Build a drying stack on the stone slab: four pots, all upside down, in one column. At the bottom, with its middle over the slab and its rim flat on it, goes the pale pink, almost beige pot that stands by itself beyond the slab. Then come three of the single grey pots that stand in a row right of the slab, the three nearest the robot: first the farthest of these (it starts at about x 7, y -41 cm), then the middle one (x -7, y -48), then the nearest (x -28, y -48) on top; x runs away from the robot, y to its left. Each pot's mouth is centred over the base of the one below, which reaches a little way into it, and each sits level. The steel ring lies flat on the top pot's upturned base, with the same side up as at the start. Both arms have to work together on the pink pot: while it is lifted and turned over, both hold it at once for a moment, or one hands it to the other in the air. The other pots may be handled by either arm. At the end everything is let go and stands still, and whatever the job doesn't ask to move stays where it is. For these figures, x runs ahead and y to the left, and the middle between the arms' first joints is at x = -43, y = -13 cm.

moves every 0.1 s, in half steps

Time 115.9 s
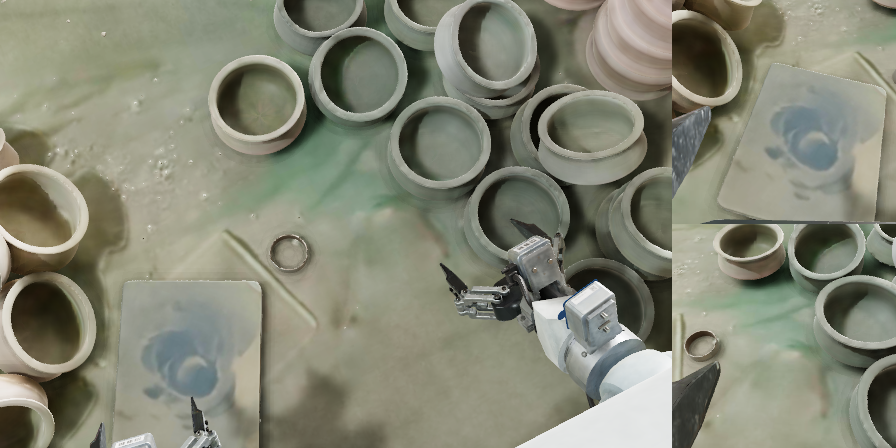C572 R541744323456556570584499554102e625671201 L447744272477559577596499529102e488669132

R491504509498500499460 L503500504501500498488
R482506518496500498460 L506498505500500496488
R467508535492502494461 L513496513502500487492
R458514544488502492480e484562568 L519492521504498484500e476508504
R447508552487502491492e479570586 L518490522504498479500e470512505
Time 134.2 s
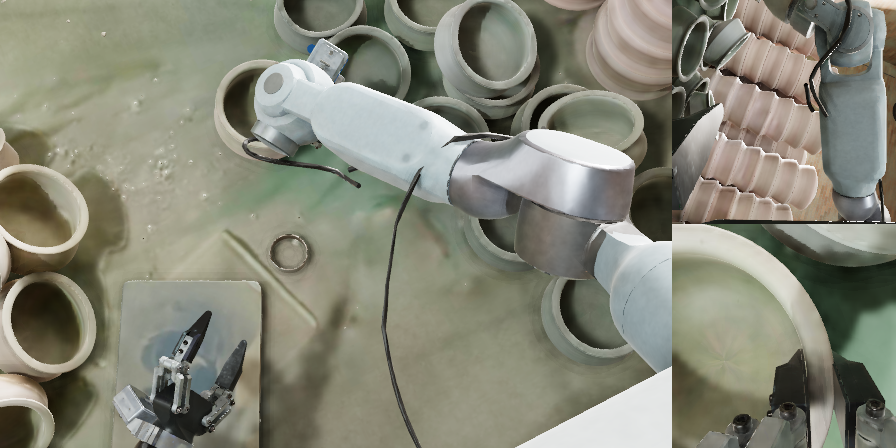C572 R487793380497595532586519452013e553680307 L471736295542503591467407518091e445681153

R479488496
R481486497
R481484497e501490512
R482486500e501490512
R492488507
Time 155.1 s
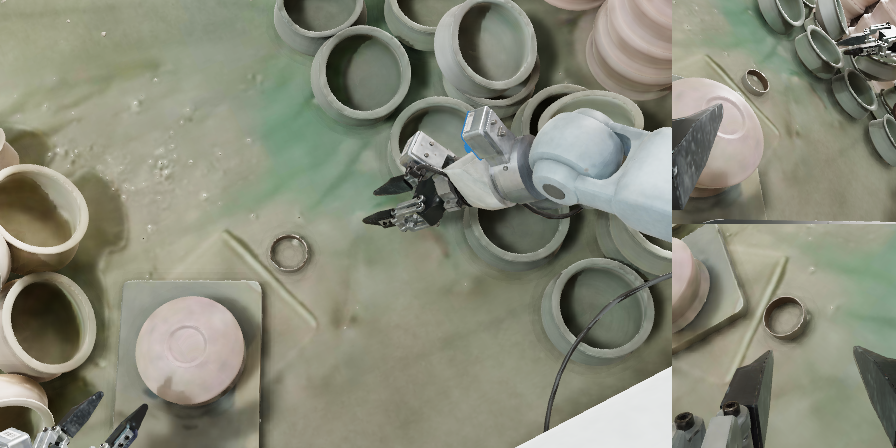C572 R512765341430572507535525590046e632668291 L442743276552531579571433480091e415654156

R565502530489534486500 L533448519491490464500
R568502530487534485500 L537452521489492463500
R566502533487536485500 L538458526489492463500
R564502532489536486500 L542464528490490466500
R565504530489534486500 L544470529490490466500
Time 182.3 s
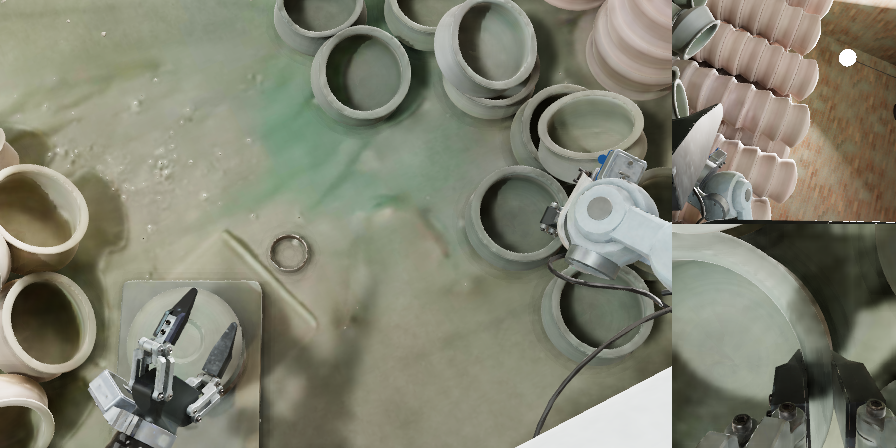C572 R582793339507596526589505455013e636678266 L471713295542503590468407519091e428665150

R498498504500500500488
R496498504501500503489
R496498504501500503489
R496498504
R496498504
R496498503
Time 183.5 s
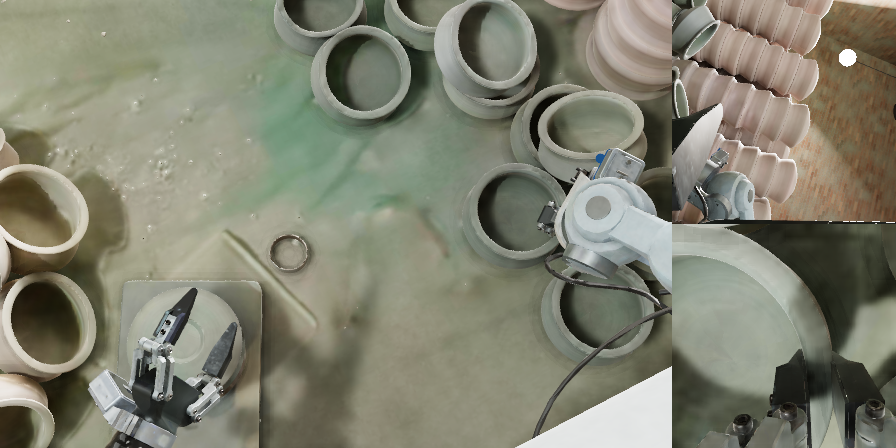C572 R580791339507596526589506455012e635678265 L471713295542503590468407519091e428665150

R460478473
R449470472
R445464479
R445458490
R442456495504496502490
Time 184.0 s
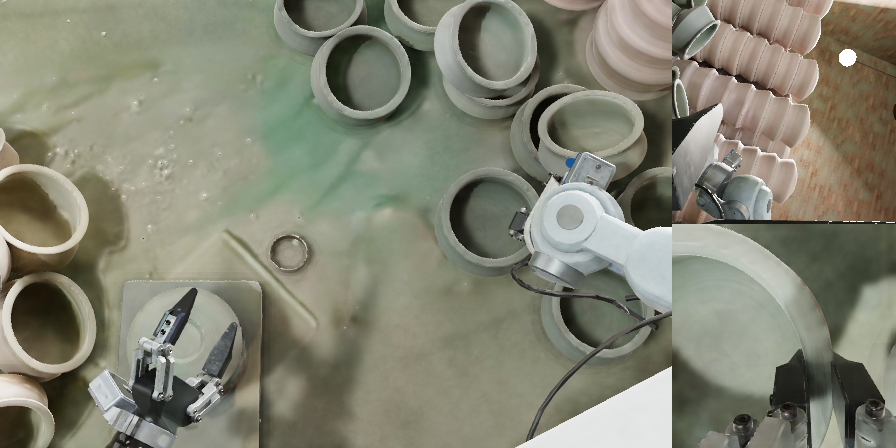C572 R569784334507596525589505454012e633680265 L471713295542503590468407519091e428665150

R443456498508492502490
R442458495509490504490
R445456495513486506490
R446456495517482506490
R447458494521478508490
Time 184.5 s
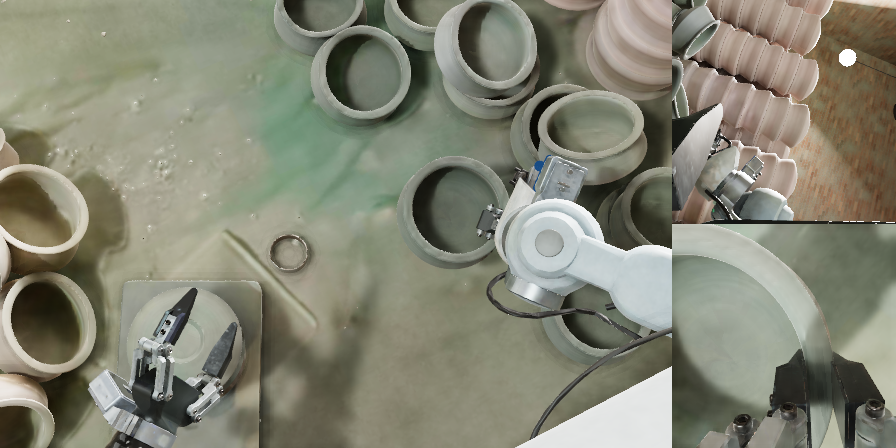C572 R554771335499592539593515467012e633681265 L471713295542503590468407519091e428665150

R448458492521476508490
R450458493522474509490
R447458494526472511490e522482482
R449460490524472510490e522482482
R450460488524472510490
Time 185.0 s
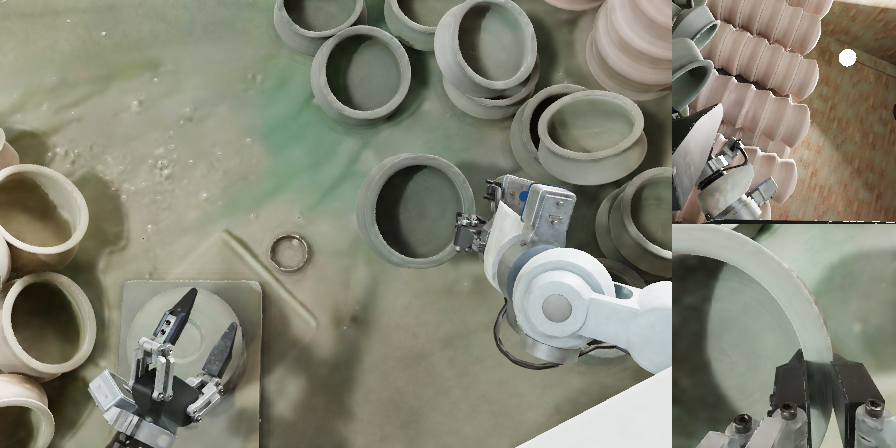C572 R540759335480580556596528496012e638676263 L471713295542503590468407519091e428665150

R452458494526472511490
R451460491524472510490
R451460491524474510490
R451458495524474510490
R451460495524472510490
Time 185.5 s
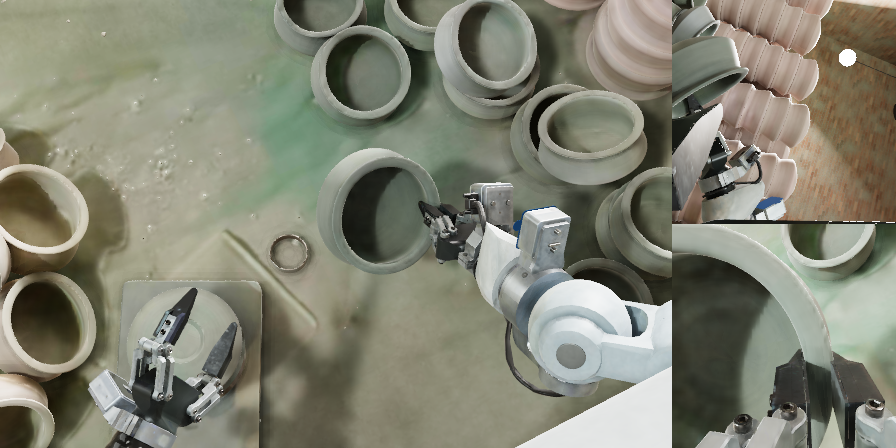C572 R526747336457562566590534527012e642671264 L471713295542503590468407519091e428665150

R451460495526472511490
R454462497527474509490
R454462497525474508490
R453458501525474508490
R453458501527474509490
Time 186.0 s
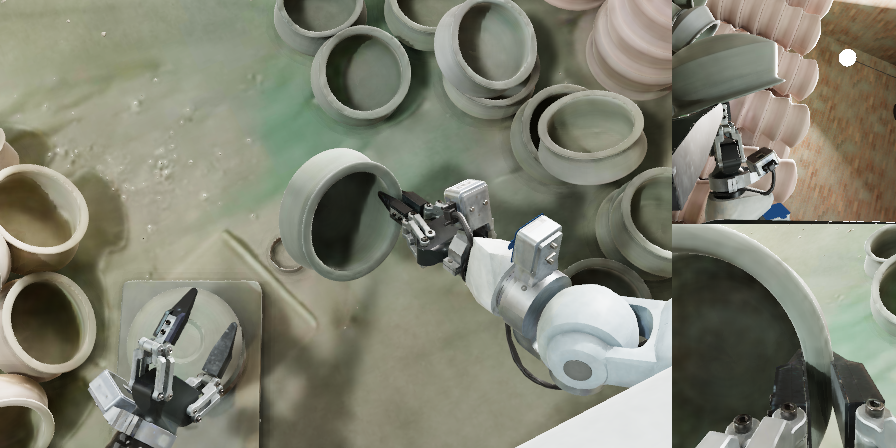C572 R513736335436541565576531557012e643669267 L471713295542503590468407519091e428665150

R453458501526472511490e497504505
R453460501526472511490e495506506
R456458507526476511490
R453458504524478510490
R452458503521480508490
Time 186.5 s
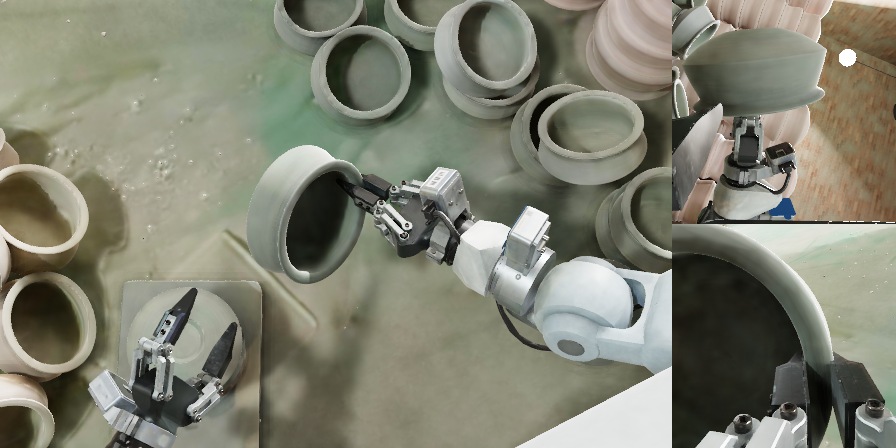C572 R500725335418521554558521579012e641671270 L471713295542503590468407519091e428665150

R450458502517482506490
R452458503514486507490
R455460500511490505490
R467470499507494504490
R476476499505496503490
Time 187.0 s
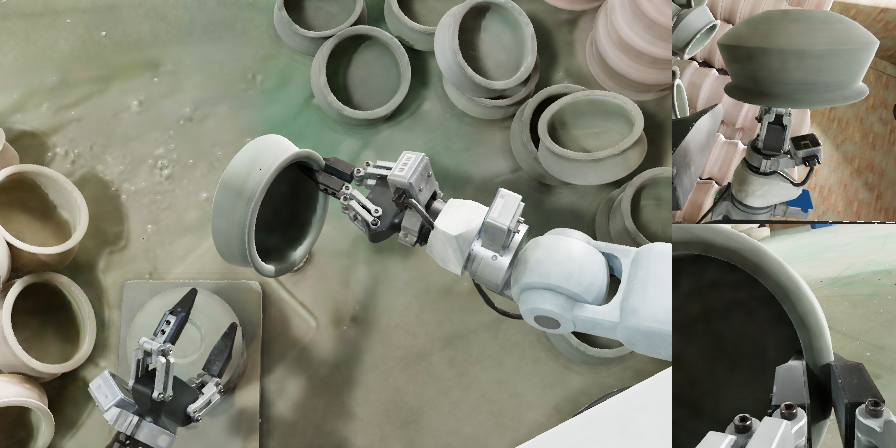C572 R490716336413513547549514586012e637674274 L471713295542503590468407519091e428665150

R487488496
R496494496
R497496496
R497496496
R497496496
R497496496
R497496496
hold
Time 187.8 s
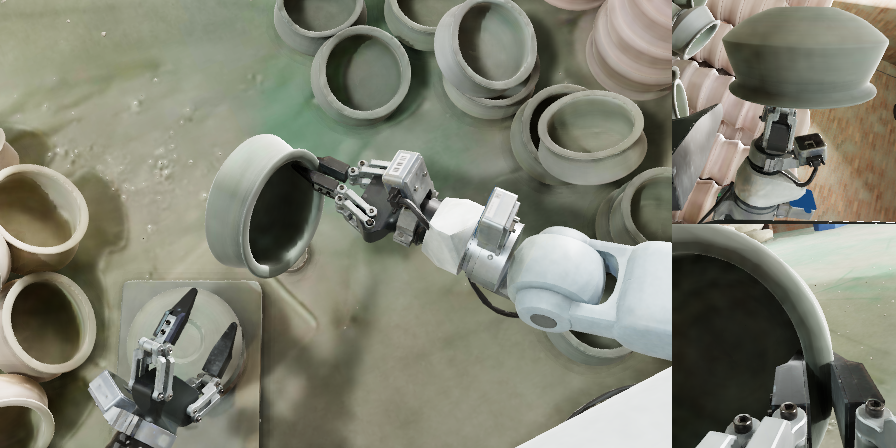C572 R488715336412512547548514587012e636674274 L471713295542503590468407519091e428665150

hold
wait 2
L504500506
L507498513
L518498527499502502500
L525496539
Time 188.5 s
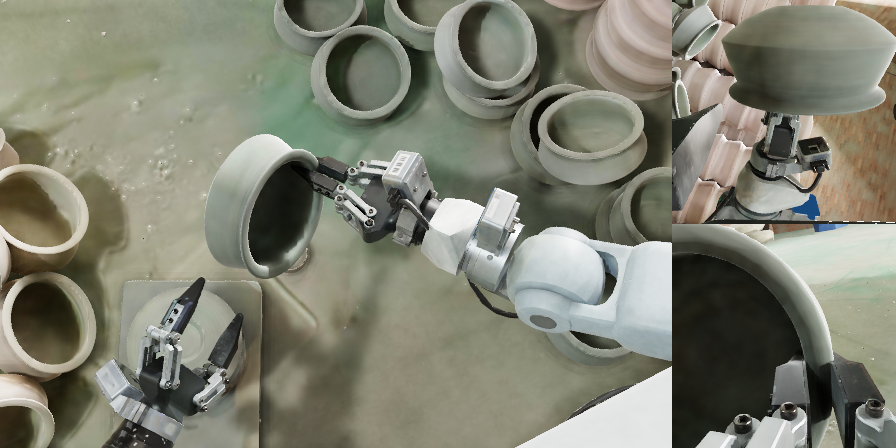C572 R488714335412512547548514587012e636674274 L473713299543504590469407519091e429668152

L530492547499504502500
L532492547498504504500
R499500497 L526490542
R498500495500498500490 L523490534499502502500
R496502489 L514496521
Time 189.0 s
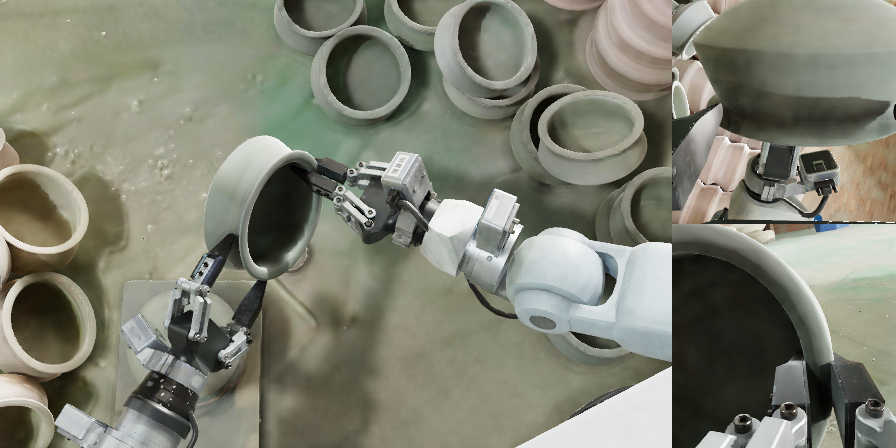C572 R488714335412512546548514587012e636674274 L480711309545507589471407522091e431675158

R496502487498496499490 L507494513
R494502486 L504500506
R490502479497496501490 L504496506
R488500474499494502490 L503494508503500499500
R487500469497494501490 L503492508
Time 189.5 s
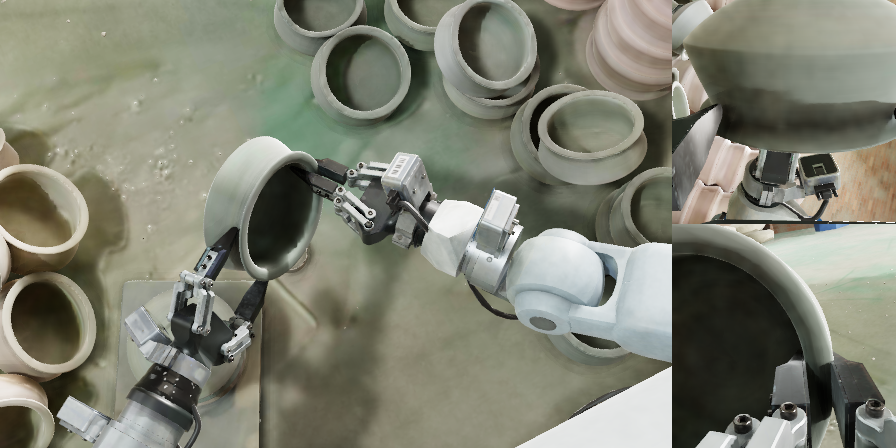C572 R488715335412512547548514587012e636674274 L480712310545507589472407522092e431676159

R482502460497490501514 L503492508
R479500449496486503511 L503490508
R478500442498476504518 L503490508
R479502440499470502509 L503490508
R483504440501462498514 L504490506
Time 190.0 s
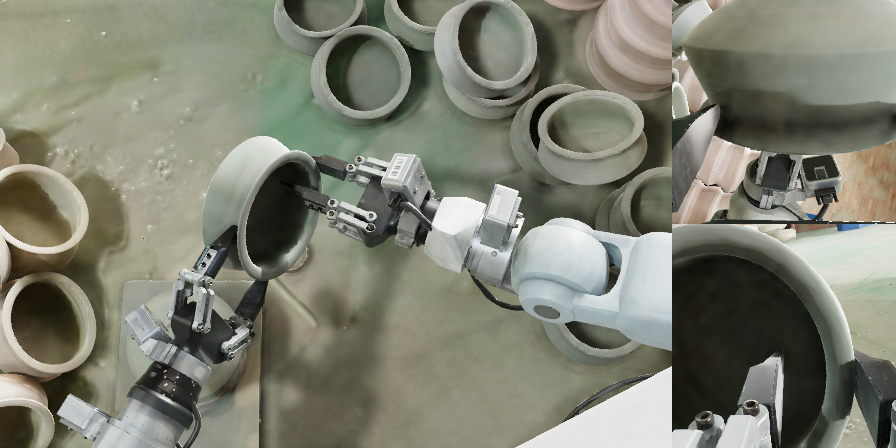C572 R487714332408511537538513591037e636673277 L480712311545507589472407522094e431677159

R486504439503456499509 L504490506
R490504439502452501515 L504488506
R495506439502452501509 L504488506
R496506440503452499515 L504488506
R498506441503452499509 L503488508
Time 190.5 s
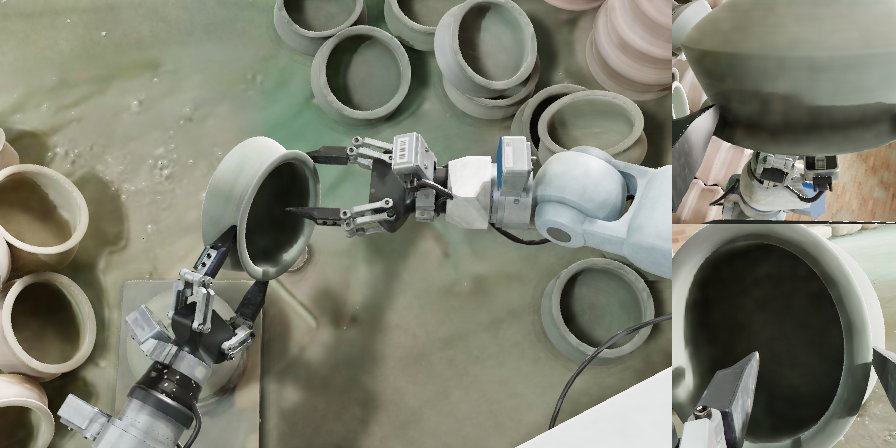C572 R487713328401510505506508599066e635669285 L480712311545507589472407522094e431677159

R502508443503450499514 L503488508
R503508445502452501508e466516528 L503488508
R504508448502452501515e460522527 L503488508
R505508449502452501509 L503486508
R508506453504454500514 L501486507
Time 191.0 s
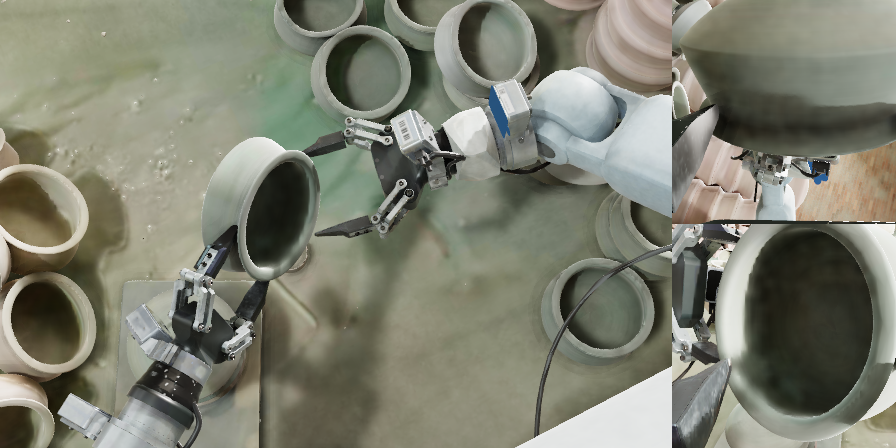C572 R490714324405512470470503595093e627671294 L480712311545508589472407522095e431677159

R509508455503456499508 L501486507
R505508458503458499506 L500488504506500501500
R503510463502464501500 L496490503508500502500
R496514458498472499500 L492494498508502506500
R492518453497478496500 L489498495510504512500
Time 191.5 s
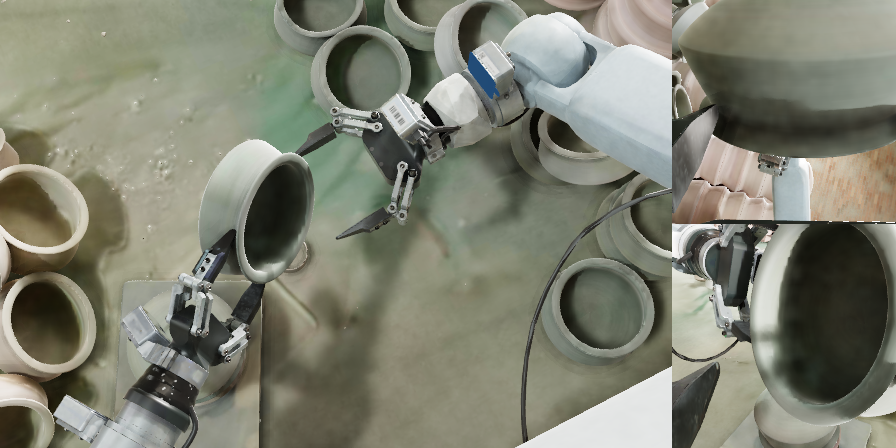C572 R491715322415514449448499586102e617673302 L479712310547506588476405519095e431676159

R486516448499482497500 L482500491516506517500
R480516445499486497500e487498513 L477502488519506521500
R474520440498490495500e490496511 L469506487521506526500
R472522435498490495500 L465506485521506529500
R471522432498490495500 L462506483521506529500
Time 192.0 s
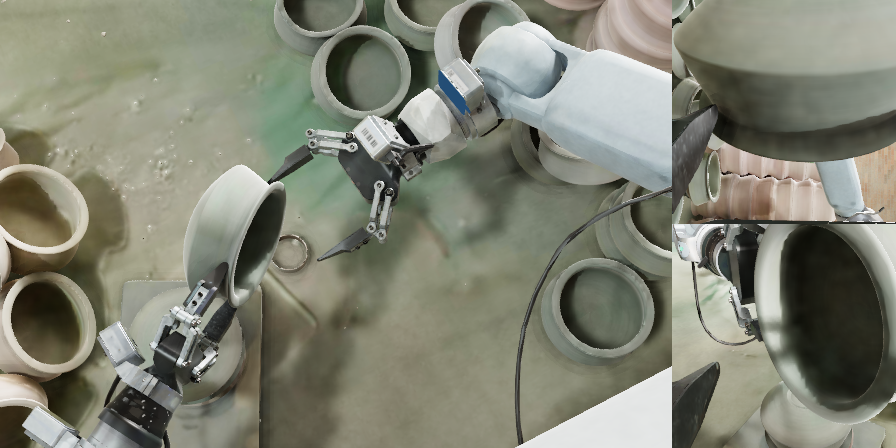C572 R485718316418517446445499584102e613673304 L474717303552505585500400505096e427673159

R465524431498492495500 L458506481523506530500
R464526428498492495500 L455508482522506531500e476480508
R466530429498492495500 L454508481522506531500e476482508
R467532428498492495500 L456510480522508531500
R467534428496492494500 L460512482522508531500
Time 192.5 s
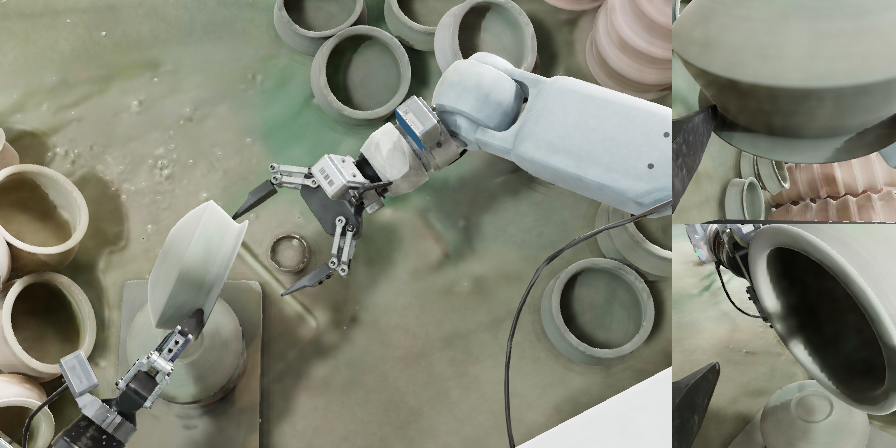C572 R476723308418521446445498583102e610676304 L465724296557507582527404489096e422668159

R470538431496494494500 L461512485521508533500
R470540431498494495500 L462514486521506533500
R473546433498492495500 L466518487521506533500
R477550435496492494500 L471522490521508530500
R480556438496494494500 L473524495520506532500
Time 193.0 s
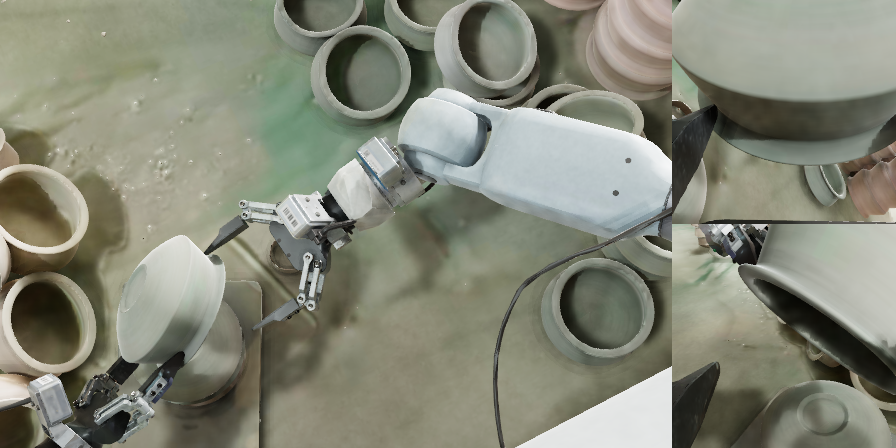C572 R467732299419525446445499583102e604680302 L454735288560515578557423471096e420666161

R484560443499494493500 L478526500520506532500
R490562448499494493500 L487528504520506532500
R492562453496494494500 L493528510520506532500
R496562458496494494500 L500528513520504532500e517526506
R499560462498494495500 L504526518520504532500e520526505
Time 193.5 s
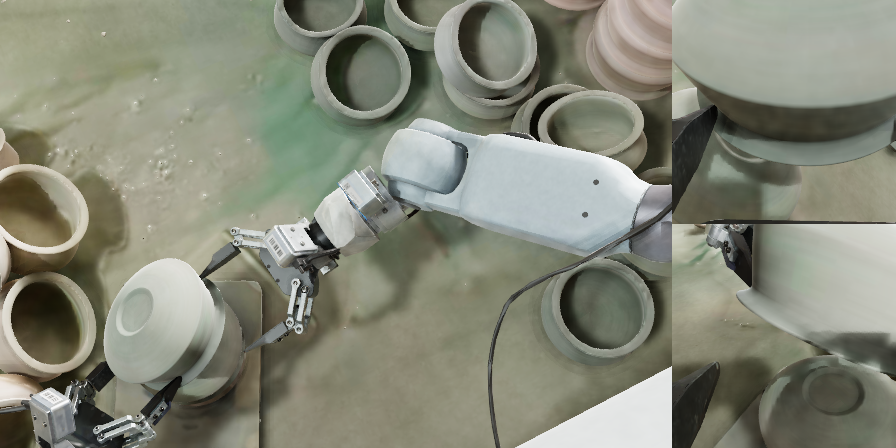C572 R464745296420529447444499583102e598684301 L449749286558526578577451460096e421669162

R500556464498494495500 L508520520521504530500
R500552464498494495500 L508516520520504532500
R499546466498494495500 L512512521520504532500
R498540468498494495500e479518483 L513506522519504530500
R496524467497494496500e486516484 L517494520514502516500
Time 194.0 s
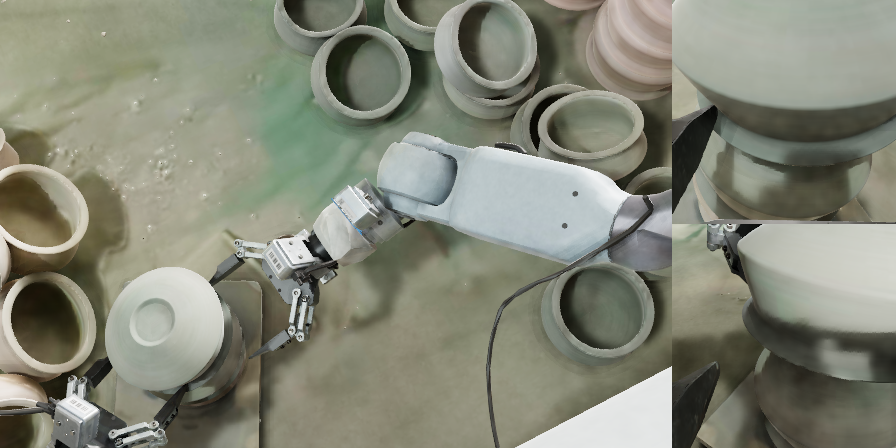C572 R464756296422533447444499583102e594687299 L447758287551534579586481453096e423671163

R496518467 L520490519513500513500
R496520467496496498500 L519492521513502518500
R496520467 L520492519513502515500
R495516466498494499500 L520488519513502511500
R495516466498494499500 L521490517511502510500
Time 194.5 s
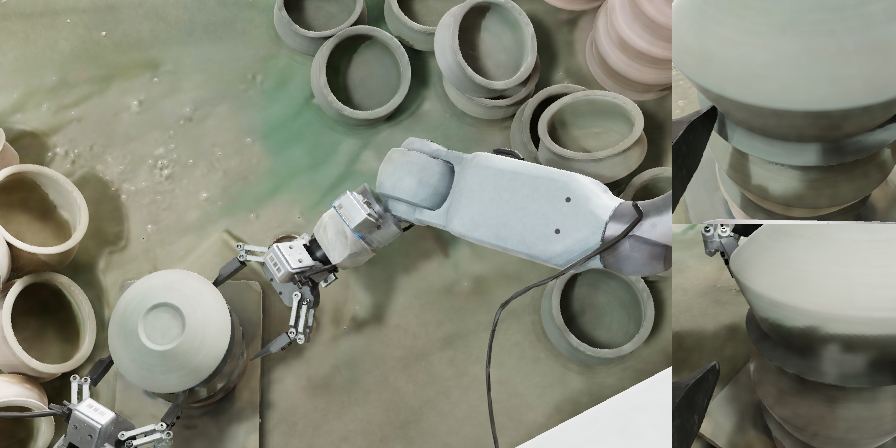C572 R464760296422535448444500583102e592688298 L447761288545538581588498452096e424671162

R495512466498494499500 L520488519512502508500
R495510466498494499500 L521486520509500504500
R493510465496494500500 L521488517508500502500
R493504465496494500500 L521484517507502499500
R493500465497494501500 L521480517508502497500
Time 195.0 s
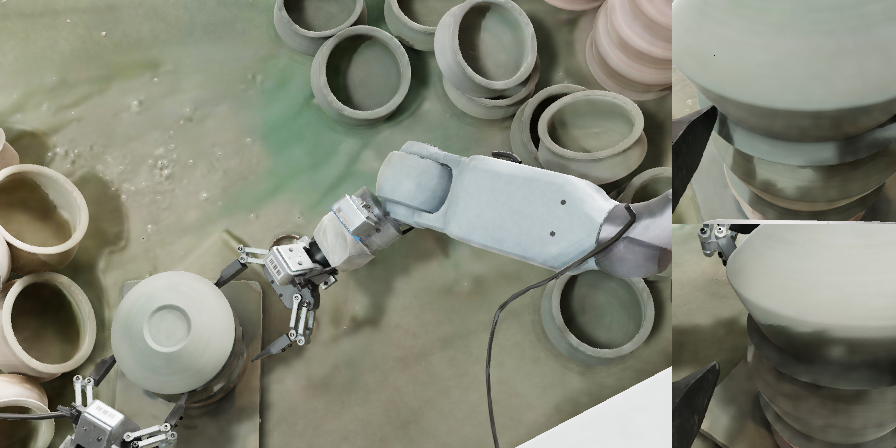C572 R464763296422535448445500583102e591688298 L447763288543539582588504452096e425672161

R493498465497494501500 L521478517508502497500
R493498465497494501500 L521478517508502497500
R493498465497494501500 L521478517506502496500
R493496465496494500500 L521478517506502496500
R493496465496494500500 L521478517506502496500
